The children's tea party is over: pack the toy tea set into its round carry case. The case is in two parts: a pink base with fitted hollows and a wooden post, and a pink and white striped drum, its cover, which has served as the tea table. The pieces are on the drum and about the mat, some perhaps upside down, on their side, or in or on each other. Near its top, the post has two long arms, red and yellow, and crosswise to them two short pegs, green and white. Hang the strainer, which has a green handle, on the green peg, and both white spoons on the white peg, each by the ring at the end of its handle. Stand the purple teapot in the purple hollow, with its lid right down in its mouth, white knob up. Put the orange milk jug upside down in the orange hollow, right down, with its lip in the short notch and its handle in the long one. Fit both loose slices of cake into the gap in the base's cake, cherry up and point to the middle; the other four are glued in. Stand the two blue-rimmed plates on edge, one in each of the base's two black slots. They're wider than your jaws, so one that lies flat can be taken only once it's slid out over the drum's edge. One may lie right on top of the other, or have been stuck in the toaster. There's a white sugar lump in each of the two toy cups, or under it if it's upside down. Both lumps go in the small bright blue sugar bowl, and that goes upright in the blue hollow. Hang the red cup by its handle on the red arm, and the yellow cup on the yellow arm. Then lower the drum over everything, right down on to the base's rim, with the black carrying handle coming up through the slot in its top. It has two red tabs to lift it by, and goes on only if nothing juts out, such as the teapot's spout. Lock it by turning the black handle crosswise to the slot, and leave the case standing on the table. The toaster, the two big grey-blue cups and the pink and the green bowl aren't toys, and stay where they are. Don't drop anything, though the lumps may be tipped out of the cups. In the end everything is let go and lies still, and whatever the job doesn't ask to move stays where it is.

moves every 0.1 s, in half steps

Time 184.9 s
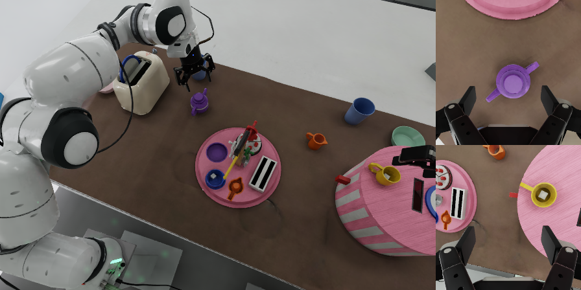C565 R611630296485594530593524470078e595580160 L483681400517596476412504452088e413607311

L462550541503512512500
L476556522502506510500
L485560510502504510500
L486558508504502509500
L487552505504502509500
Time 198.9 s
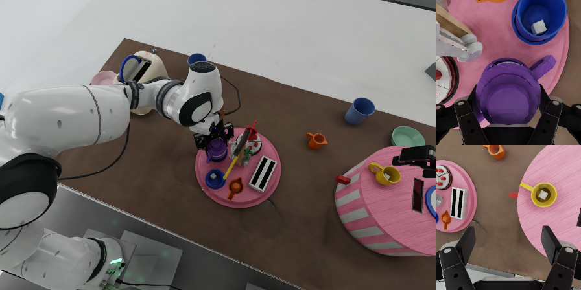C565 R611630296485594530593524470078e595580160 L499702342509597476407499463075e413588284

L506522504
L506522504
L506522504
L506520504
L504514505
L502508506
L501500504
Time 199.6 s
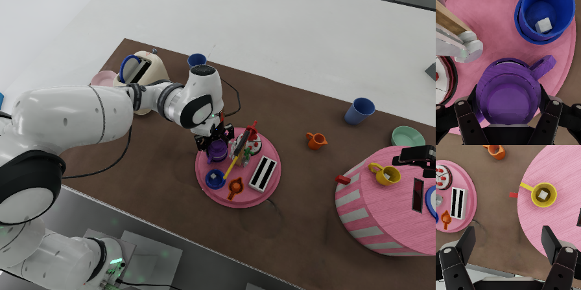C565 R611630296485594530593524470078e595580160 L500705343510596475407500463075e414589285

L499496503
L499494503
L499494503
L499494503
L499496503
L499496503
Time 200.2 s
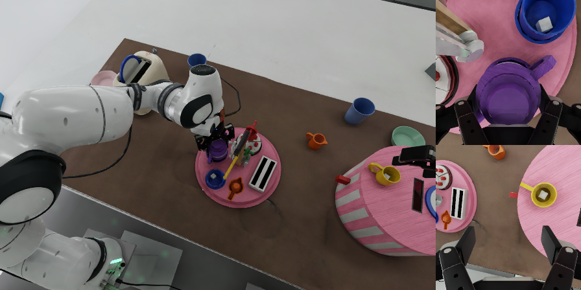C565 R611630296485594530593524470078e595580160 L500705343510596476407501464075e414589286

L496496501
L496498501
hold
hold
hold
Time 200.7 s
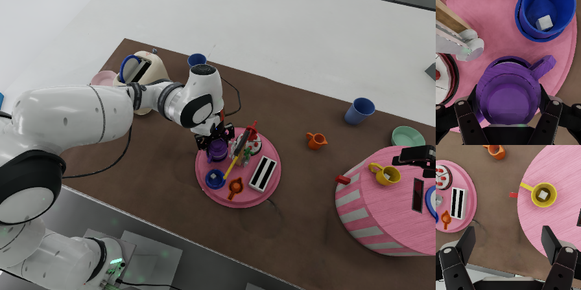C565 R611630296485594530593524470078e595580160 L500705343509597476407500464075e414589286

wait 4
L497500497
L497500499
L497504499
L497508499
L497512499
L499518498
L499520498
L499520498
L500520500
L503518501
L503516501
L503516501
L503516501
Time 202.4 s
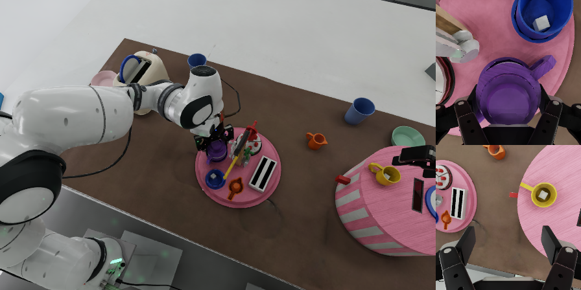C565 R611630296485594530593524470078e595580160 L499706343509597476407499464075e414589286

L503514503
L503512503
L503508503
L503506501
L500500500
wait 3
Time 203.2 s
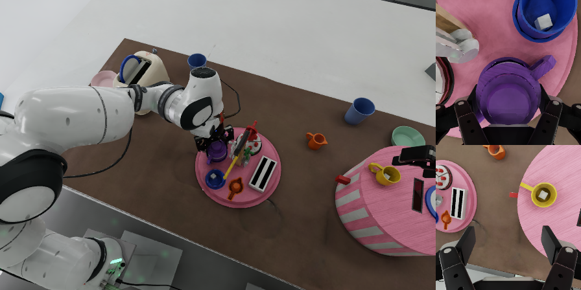C565 R611630296485594530593524470078e595580160 L500707343509597476407500464075e414589286

L500500500500500500514
L500500500500500500513
L500500500500500500513
L500500500500500500508
hold
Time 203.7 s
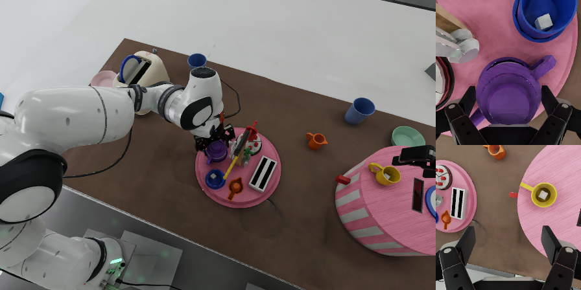C565 R611630296485594530593524470078e595580160 L500707343509597476407500464087e414589286

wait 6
L499492503
L499486503
L497464508
L494444513
L490422517
L487406516
L488408507510502505500
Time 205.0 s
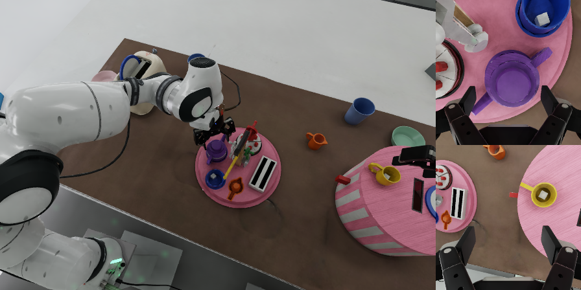C565 R611630296485594530593524470078e595580160 L500699346510597477407501464087e413588284

L491414495518504508500
L495430481529504512500
L497440471534504517500
L496454467534504515465
L495464470528502511465
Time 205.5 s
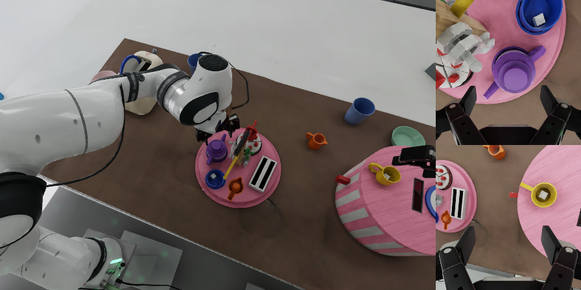C565 R611630296485594530593524470078e595580160 L502689345502600494406500467078e412585277

L487476479519502505465
L483484490510500505482
L483490496507500502500
L486492497
L488492496
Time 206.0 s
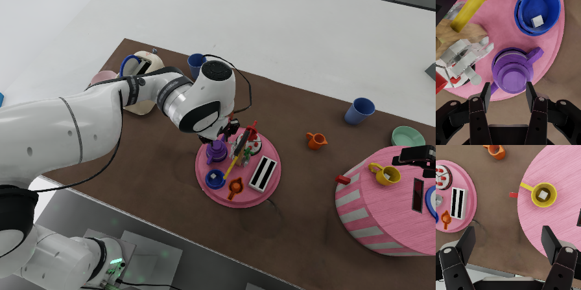C565 R611630296485594530593524470078e595580160 L501687344501600499405500467052e411584273

L487490494
L488490496
L490490497
L494494496
L499498496
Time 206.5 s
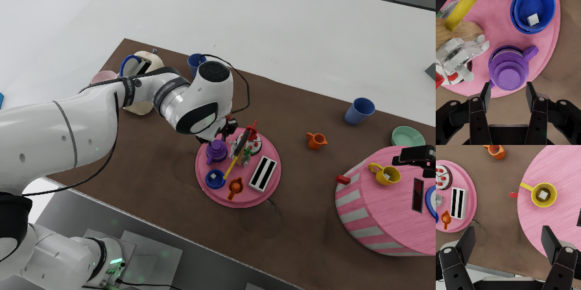C565 R611630297485594530593524470078e595580160 L499686343500600501406500467052e410583270

hold
L504504499
L504504500
L504502500
L504502500
L504502500
L504502500
L504502500
L504502500
L504502500
L504502500
L504502500
L504502500
L504502500
L504502500
L505500502
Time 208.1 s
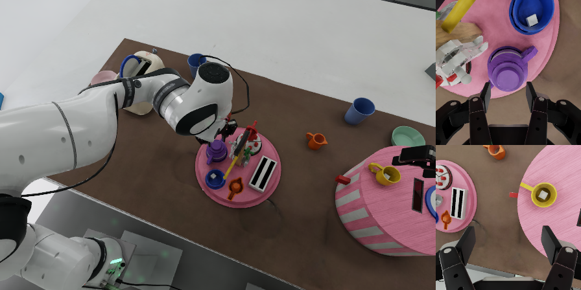C565 R611630297485594530593524470078e595580160 L499686343500600501406500467052e410583270

L505500502
L504498500
hold
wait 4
L499510496
L496520495
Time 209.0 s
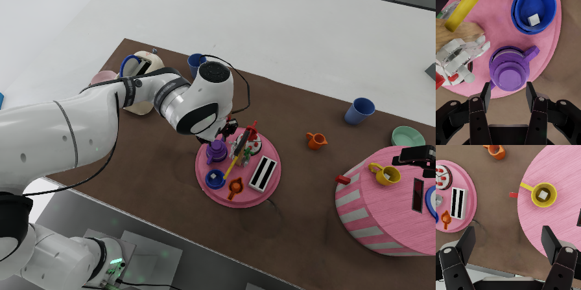C565 R611630297485594530593524470078e595580160 L500686343500600501406501467052e410583271

L496528495
L496532495
L495532498
L495530498
L493524498
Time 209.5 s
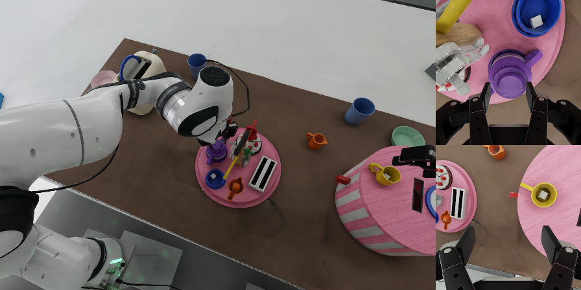C565 R611630297485594530593524470078e595580160 L500691343501600499406500467052e411584273

L493522498
L491522499
L491520499
L491514499
L492510501
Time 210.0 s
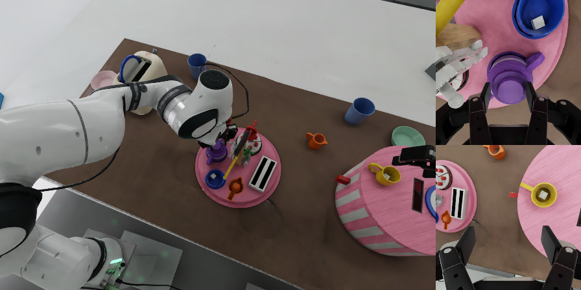C565 R611630297485594530593524470078e595580160 L500694342501600499406501467052e412584274

L490506502
L490506502
L490506502
L490504502
L491502504
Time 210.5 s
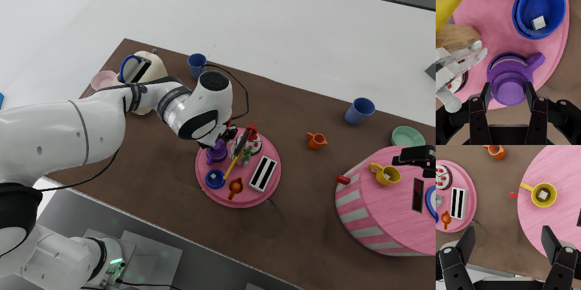C565 R611630297485594530593524470078e595580160 L500694342501600499406501467052e412584274

L491500504
L490500502
L492500501
L491500499
L491500499
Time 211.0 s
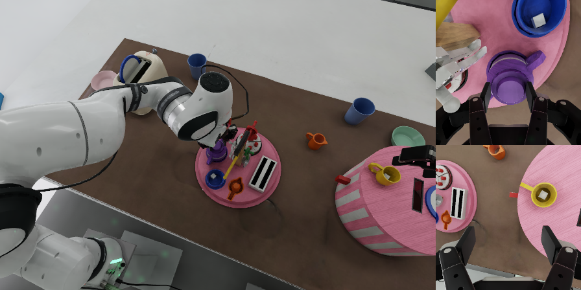C565 R611630297485594530593524470078e595580160 L500694343501600501406501467052e412584273

L493500498
L494500500
L496500500
hold
L498500501498498501460
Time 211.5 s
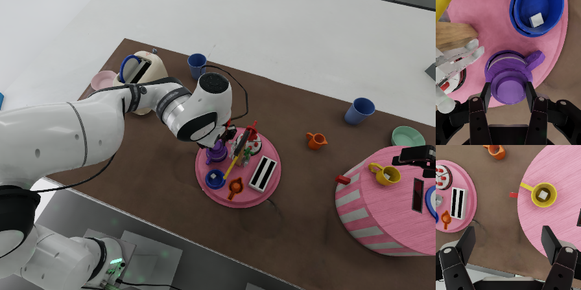C565 R611630297485594530593524470078e595580160 L499694343500600501406501467051e411584273

L498500501498498501460
L500500500498500501460
L500502500498500501460
L500502500498500501460
L500502500498500501460
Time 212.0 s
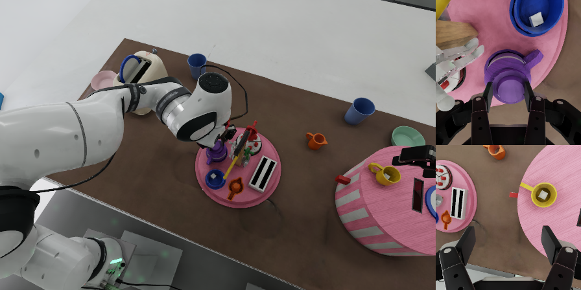C565 R611630297485594530593524470078e595580160 L499694343500600501406501467046e411584273

hold
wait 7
L502502499498500501514
L502500499
L502498499
L502496499498500501496
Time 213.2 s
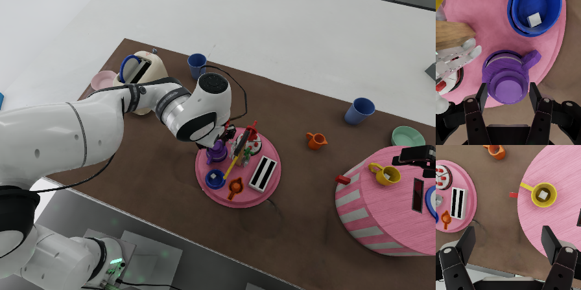C565 R611630297485594530593524470078e595580160 L498695342500600501406500467060e411584273

L507492502500500500490
L510490503499500498491
L510490503
L510490503
L510490503
L510490503
L510490503
L507492502
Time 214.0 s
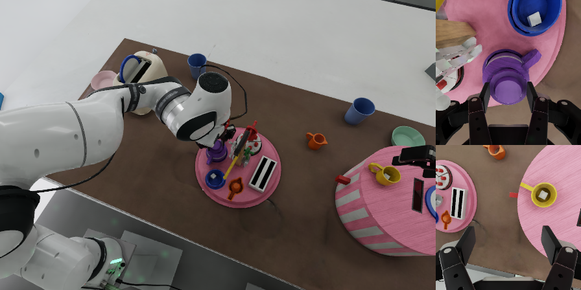C565 R611630297485594530593524470078e595580160 L499694343500600501406500466053e411584273

L506494500
L504498499
L503500497
L503502497
L503502497
L503502497
L503502497
L503502497
hold
L502502499500500500460
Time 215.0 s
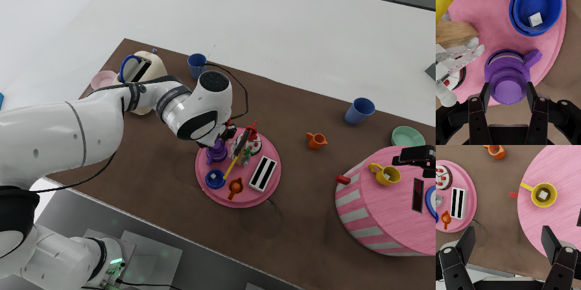C565 R611630297485594530593524470078e595580160 L499693343500600501406500467053e411584273

L502502499500500500460
L502502499500500500460
hold
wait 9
L501500502500500500514
L501500502500500500508
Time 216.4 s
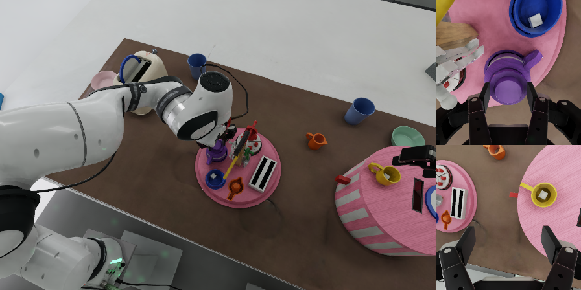C565 R611630297485594530593524470078e595580160 L499693343500600501406500467056e411584273

L501500502500500500508
hold
hold
hold
hold
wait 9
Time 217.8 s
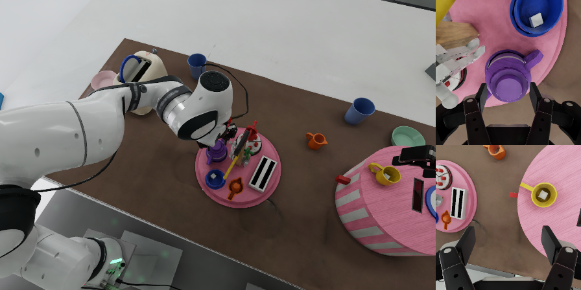C565 R611630297485594530593524470078e595580160 L500693343500600500406500467061e411584273

L497500499500500500460
L497500499500500500460
L497500499500500500460
L497500499500500500460
L499500498500500500461
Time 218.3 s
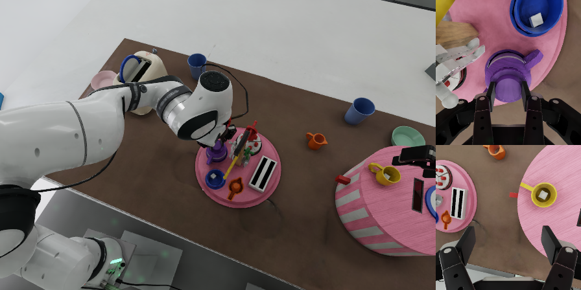C565 R611630297485594530593524470078e595580160 L499693343500600500406500467039e411584273

L499500498500500500461
L499500498500500500461
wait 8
R488500503503496501500 L498490501
R477498507504490500500 L498478501
R450496515511480500500 L497452499
R425494523517470500500 L497426499499500498490
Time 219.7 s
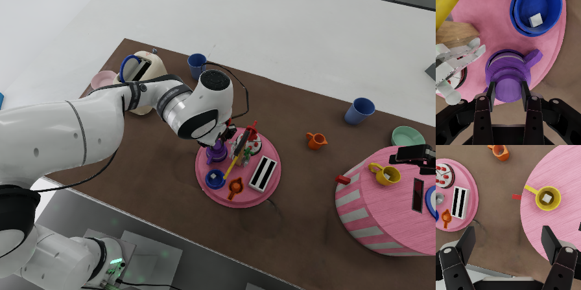C565 R608629299485594531594523477078e595580161 L500692343500600500406500466039e411584273

R429496517516474502500 L497430499
R420498514516472502500 L497426497494498491490
R414498510519468503500 L493428494489496487490
R420496506519470503500 L492440497487498488490
R414496506519468503500 L490442497482494481490
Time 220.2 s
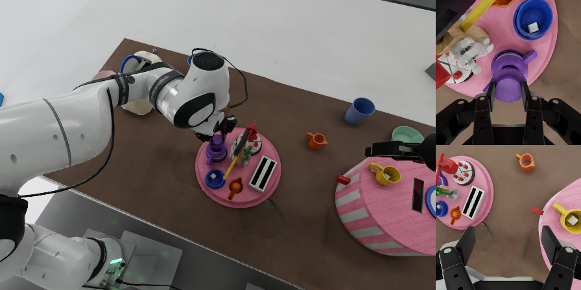C565 R595628305480591537597523497078e596580162 L500681342505600494407503463039e409583269

R407494504521466505500 L492444497478492476490
R418492498519470505500 L493452498480492478490
R411492498521468505462 L489450500478492476490
R408490500521464505462 L492446497475490474490
R421492495519468505463 L492452497478492476490
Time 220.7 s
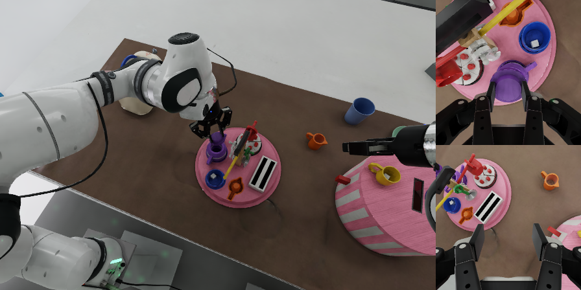C565 R581627310472587542596521520051e598580163 L500674341521596479411509454039e407582269

R418492498519466505480 L492448497479492474490
R412492500521464505500 L494446496476490471490
R426494499517470506500 L493452494480492476490
R423494500519468505500 L490450497480490476490
R418494504519464505500 L494446496476488473490
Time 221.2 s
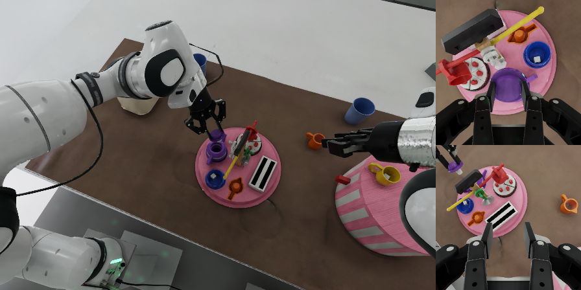C565 R567625313464582545589517542040e599580165 L500667341537587467417515445039e405582269

R431496504517470504500 L494452496480492476490
R426498508517468504500 L492450497479492474490
R420498514519466503500 L494446496476490471490
R430500515517472504500 L494452496482490475490
R423500517517470504500 L493452498479490474490
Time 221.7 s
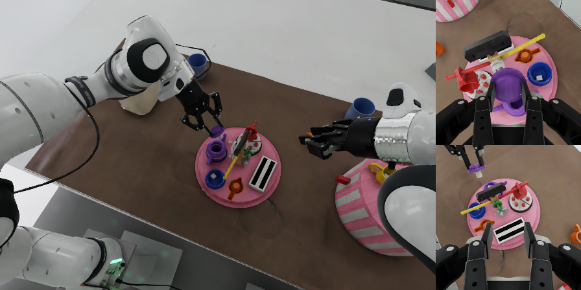C565 R553624315454577545578511561040e601580168 L500660340552574457424517437039e403582269

R418498522519466503500 L492450497478488472490
R430496519516470502500 L493456494482490475490
R425492523518470502500 L490458495479488474490
R419486528518468502500 L491456493476488471490
R429486526516472502500 L490462491481488473490
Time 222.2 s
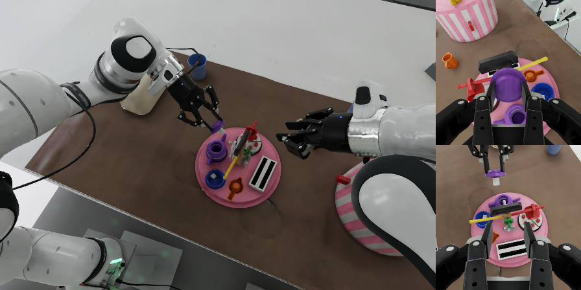C565 R539624319445572542564504577040e601579175 L500652340566557451432517428039e402582270

R424488530515470500500 L489460494479488474490
R418488532518468502500 L488456492478486472490
R428488530515472500500 L490460491482488475490
R428504535513478501500 L488456492478486472490
R429516537511484500500 L487452490476484471490
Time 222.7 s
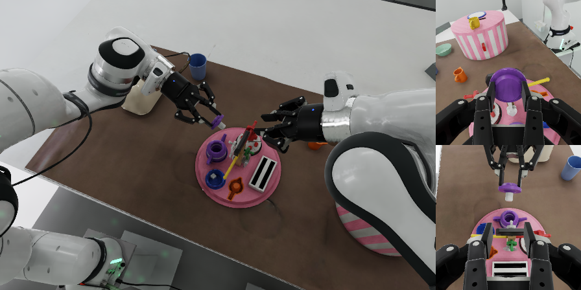C565 R526623323438568538549496587040e596578183 L500645340578537449441514421039e401582271

R442518532507488502500 L487460490482486475490
R452524530504494500500 L486456491479486474490
R460524529 L487448490475484469490
R474514521 L496446484475482469490
R484506513 L502454482476482473490
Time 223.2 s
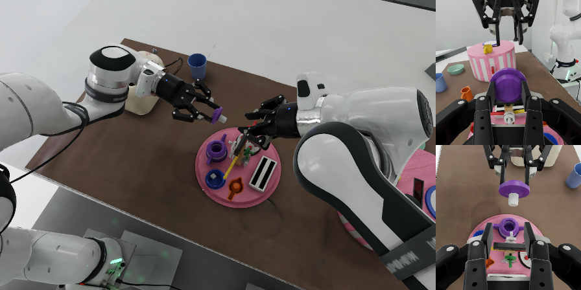C565 R518629327437569537545493589040e590578188 L500637340586514451450509414039e400581270

R490496508 L501466480484486481490
R495492504 L505476479491490488490
R495490504500500506500 L507484480497494493490
R494492502 L512488480499496496490
R496494501 L516490481
